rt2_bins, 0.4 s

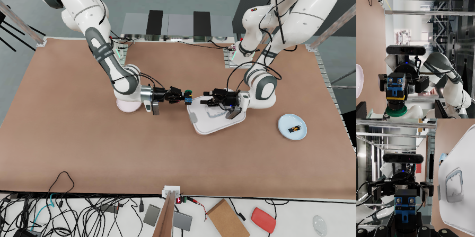R 493 67 292, 2 100 -8, 2 -8 -100, 29. L 507 142 305, -1 -100 0, 1 0 100, 89. Camera 835 27 933, -33 0 -95, -2 100 0

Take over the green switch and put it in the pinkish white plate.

0 122 85 124 93 129 128 255 128 128 128 128 128 128 1
